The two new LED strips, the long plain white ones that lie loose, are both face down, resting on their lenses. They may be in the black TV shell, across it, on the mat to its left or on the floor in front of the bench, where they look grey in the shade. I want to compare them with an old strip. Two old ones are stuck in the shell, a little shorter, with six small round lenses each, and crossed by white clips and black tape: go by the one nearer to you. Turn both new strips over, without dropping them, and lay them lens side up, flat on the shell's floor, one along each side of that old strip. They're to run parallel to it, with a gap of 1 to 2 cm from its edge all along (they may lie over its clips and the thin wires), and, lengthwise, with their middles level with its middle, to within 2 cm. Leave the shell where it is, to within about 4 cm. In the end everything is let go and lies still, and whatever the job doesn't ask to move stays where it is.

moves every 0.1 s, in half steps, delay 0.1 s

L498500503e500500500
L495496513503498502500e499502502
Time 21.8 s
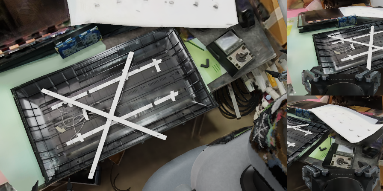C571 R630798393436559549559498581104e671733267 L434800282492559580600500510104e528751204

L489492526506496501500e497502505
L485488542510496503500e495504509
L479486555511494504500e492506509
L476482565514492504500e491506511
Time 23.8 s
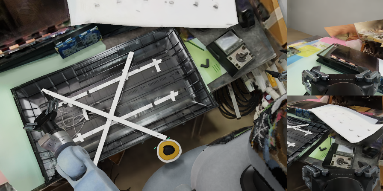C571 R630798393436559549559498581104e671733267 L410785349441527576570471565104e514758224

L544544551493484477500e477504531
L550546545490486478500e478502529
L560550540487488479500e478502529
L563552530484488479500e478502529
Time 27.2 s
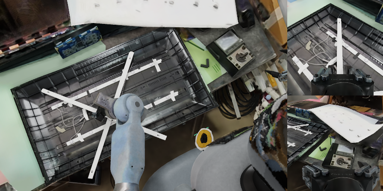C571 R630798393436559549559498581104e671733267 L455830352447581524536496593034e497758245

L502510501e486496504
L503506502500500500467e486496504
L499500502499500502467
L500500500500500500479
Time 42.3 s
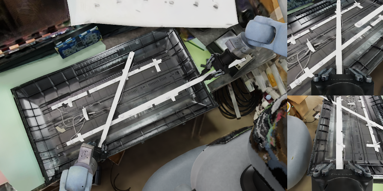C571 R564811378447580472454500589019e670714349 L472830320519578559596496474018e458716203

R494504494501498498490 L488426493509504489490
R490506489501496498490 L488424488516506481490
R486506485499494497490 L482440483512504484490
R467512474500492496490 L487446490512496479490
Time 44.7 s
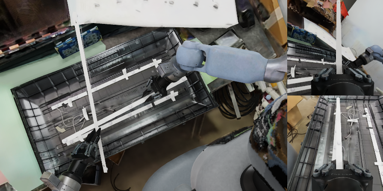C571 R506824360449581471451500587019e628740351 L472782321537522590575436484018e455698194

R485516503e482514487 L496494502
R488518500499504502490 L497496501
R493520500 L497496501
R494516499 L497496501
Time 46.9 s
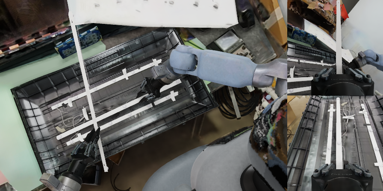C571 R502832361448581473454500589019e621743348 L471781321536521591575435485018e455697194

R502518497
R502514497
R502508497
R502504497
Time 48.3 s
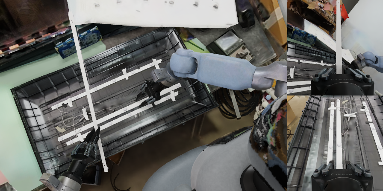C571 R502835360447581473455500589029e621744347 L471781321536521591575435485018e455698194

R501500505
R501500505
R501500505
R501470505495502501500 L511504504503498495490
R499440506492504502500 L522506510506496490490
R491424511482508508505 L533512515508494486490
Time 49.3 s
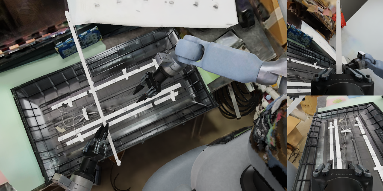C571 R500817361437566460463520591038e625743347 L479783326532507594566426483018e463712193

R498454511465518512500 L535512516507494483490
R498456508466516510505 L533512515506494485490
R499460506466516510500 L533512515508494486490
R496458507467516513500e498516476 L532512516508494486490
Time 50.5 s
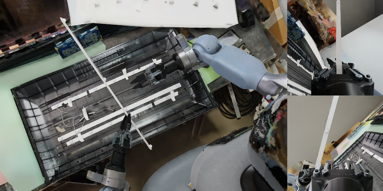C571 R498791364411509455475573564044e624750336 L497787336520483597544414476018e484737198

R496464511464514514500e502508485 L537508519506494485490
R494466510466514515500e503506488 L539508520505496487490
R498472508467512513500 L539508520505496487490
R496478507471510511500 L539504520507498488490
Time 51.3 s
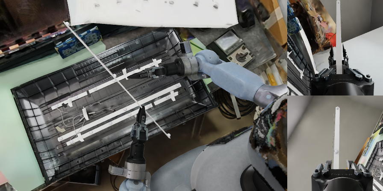C571 R496780367407479470469588536044e622754329 L508788342511473596533410471018e496746204

R497498501495502501500 L518502508
R496494502495502501500 L519500507502500497490
R498492503494502503500 L517500507
R497492501493502505500e506494510 L517500507500502496490
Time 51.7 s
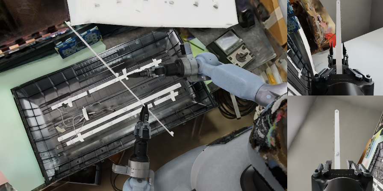C571 R495779367407476473468589532044e623753331 L511788344510472595531410470018e498748205

R496492502493502505500e506492513 L517500507
L515500506
R500498504 L511500504
R501498505 L508500502
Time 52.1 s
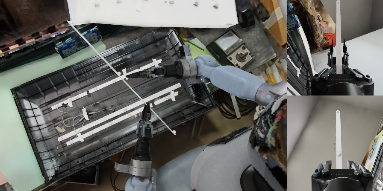C571 R495778367407473475466590529044e623752332 L512788345510472595530409470018e498748206

R501498505 L506500501
L507500500
L506500501
L504500500
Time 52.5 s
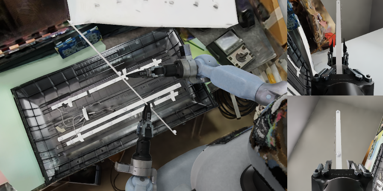C571 R495778367407473475466590529044e623752332 L512788345510472595530409470018e498749206

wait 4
R489498491499502502500
R480496486
R476494481
R485494489
R489496491e507494511
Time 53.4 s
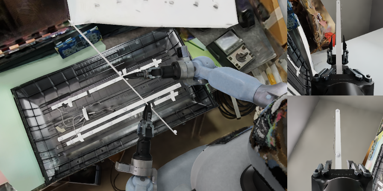C571 R492778366407473476466589529044e622753331 L513788345510472595530409470018e498749206

R487496490497502501500e509494512
R487498486
R487496486
R488496488
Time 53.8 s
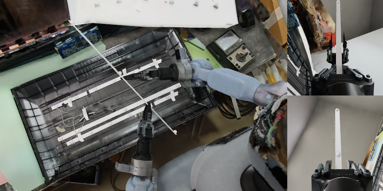C571 R490777365407473477467590529044e623752332 L513788345510472595530409470018e498749206

R488496488
R492496490499500502460
R495498493500500500460e503496506
R497498494500500500468e505496507
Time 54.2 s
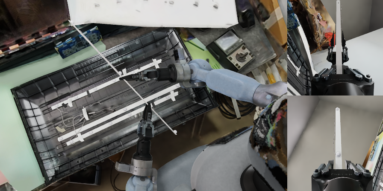C571 R488777364407472478467590529026e622752332 L513788345510472595529409470018e499749206

R499500495500498500482
R499500495500498500482
R499500495500500500482
R498500496
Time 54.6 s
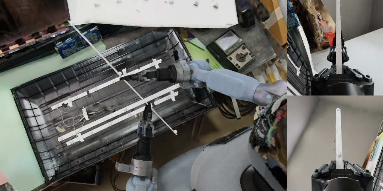C571 R488777364407472478467590529019e623752333 L513788345510472595529409470018e499749206

R498500496
R498500496
R498500496
R498500496
R498500496
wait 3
L500500500502500501528
L500500500502500501528
L499502502500498500523
L497504501498498499507
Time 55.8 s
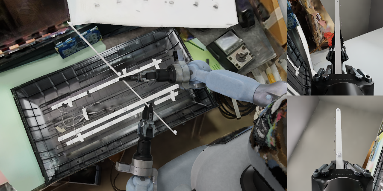C571 R488777363407472478467590529019e623752333 L513787345510471595530410469043e499749206

L497504501
L498504499
L498504499
R512504507506496497490 L478502482499500502500
R520508514512494495490 L458500464497500505500
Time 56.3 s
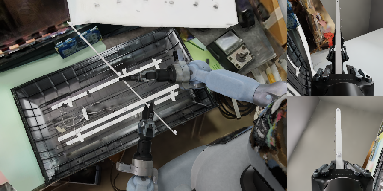C571 R488777363407473477467590529019e623752333 L513787345510471595529410469044e498748206

R515512514522492490490 L445502459496500511500
R507518500527488486490 L447498464495500513500
R503516490530488485490 L448496470495500513500
R498518487531488486490 L452494472494500515500
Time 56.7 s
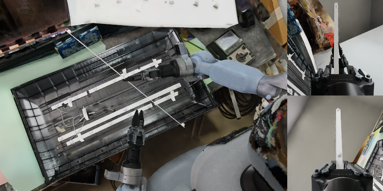C571 R491781363407485467472587541019e625748339 L504787337513475596536411472044e492743201

R496520484533486487490 L452496475494500515500
R493522484530486488490 L452494475495500516500
R495522485530486488490 L454496476495500516500
R496524484531486486490e500476535 L454496476494500515500
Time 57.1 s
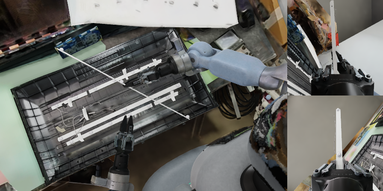C571 R491787359411506455476577558019e626744346 L493786332515480597546414476044e485736196

R493522484531486486490 L453496477494502515500
R492520482530484488490 L455494478494502515500
R493522480530484488490 L455494478494500515500
R494524483530486488490 L458494478494500515500
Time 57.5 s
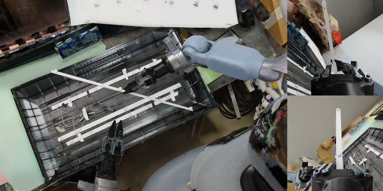C571 R490793356418526449476565572019e626740351 L485785327518487598554418479044e479729193

R494528478532486489490 L456496477493500517500
R495530476532486489490 L453494477494502518500
R496534475532486489490 L453494477494502518500
R495538476531486490490 L450494478493500517500
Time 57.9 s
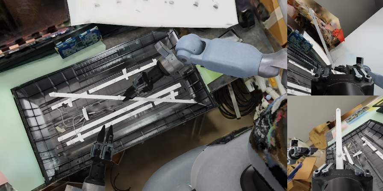C571 R489799352425542450474551582019e625737354 L477785323520492598561423482044e474723191

R496542472531486490490 L451494476493500517500
R495544469531486490490 L451492476493500517500
R492544465532484493490 L450494475492500518500
R493546468532484493490 L450492475492502518500
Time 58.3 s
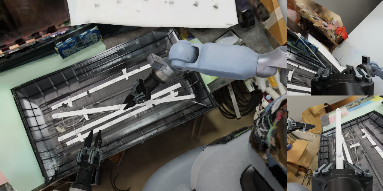C571 R489809347434560455469533589019e622736356 L468784318520500598570430486044e468714189

R494548466530486492490 L448492474492502518500
R496548467532486493490 L447492476492500518500
R496544467529488494490 L450494478493500517500
R495536474524490495490 L458494480494502515500
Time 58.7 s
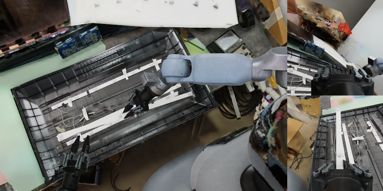C571 R489820342442573464462514591019e619736356 L458782314521508598578439489044e463705189

R494530478519492495490 L462494482495500513500
R498518487511494497490 L474496489496500507500
R496512491505496499490 L480498491497500505500
R497514498505498499490 L479498492496500507500e497488498
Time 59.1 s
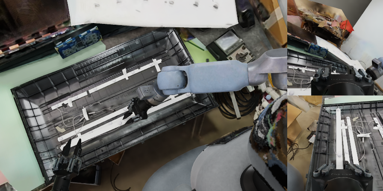C571 R489826338446578470457505590019e616737355 L453782311521513597582444490044e460699189

R498516496504498500490e490494506 L477498491498500508500
R498514499504500500490e492492507 L481498493499500506500
R499512502 L483498493
R497510501503500499490 L485498494497500505500
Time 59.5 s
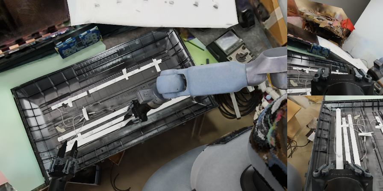C571 R489828337446580472456502590019e614737356 L449781309520515597584447491044e459698189

R497510498503498499490 L484498495497500505500
R497510498 L486496496
R497506501503500499490 L490496497500500504500
R496502502 L492498498
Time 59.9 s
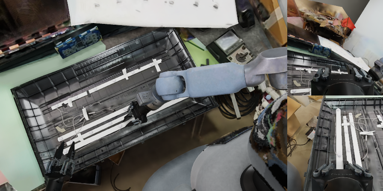C571 R489830337447580473455501590019e614737356 L447781308520517597585449491044e458696189

L496500500
R497498498
hold
hold
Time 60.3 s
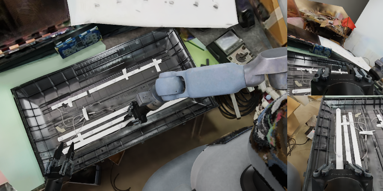C571 R489831337447581473456500590019e613737356 L447781308520517597586450491044e458695189

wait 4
R500508500
R500514500
R503516502
R504518500
R504518500
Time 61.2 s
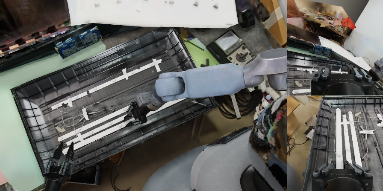C571 R489832337447581473455500590019e613737355 L447781308520517597586450491044e458695189

R504518500500498500490
R503514502
R502508501
hold
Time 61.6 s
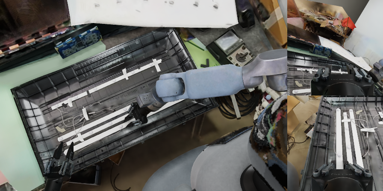C571 R489835337447581473455500589019e612738355 L447781308520517597586450491044e458695189

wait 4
R501500498
R501500498500500500514
R501500498500500500513
R501500498500500500511
hold
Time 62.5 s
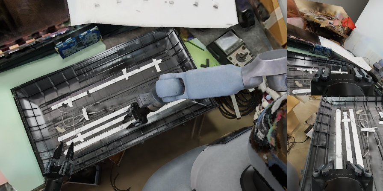C571 R489835337447581473455500589030e612738355 L447781308520517597586450491044e458695189

hold
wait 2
R507476508
R514450515
R528442528497500501500
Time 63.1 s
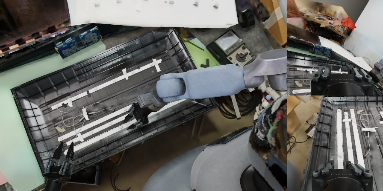C571 R491833337448581473455500589030e614737355 L447781308520517597586450491044e458695189

R537448536497502505500
R548460542
R551466536
R551466532
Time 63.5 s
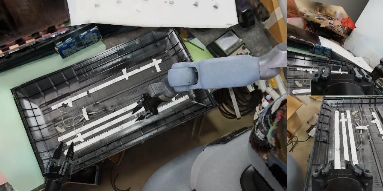C571 R500825343447580473455501589030e625732359 L447781308520517597586450491044e458695189

R553470536499500502500
R553472536
R555474537
R555474537
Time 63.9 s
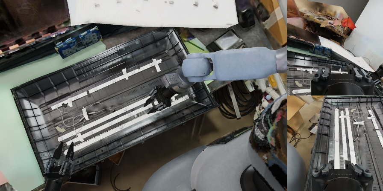C571 R514820351447580472455501589030e637725361 L447781308520517597586450491044e458695189

R556474535
R556474535
R556476535
R556474535
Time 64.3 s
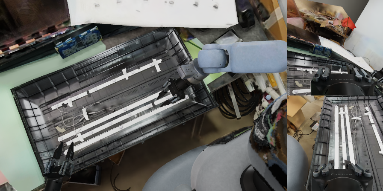C571 R525817356447580472455501589030e647720362 L447781308520517597586450491044e458695189

R556474535
R556474535e546476488
R556476535e544478484
R553480528503500499500
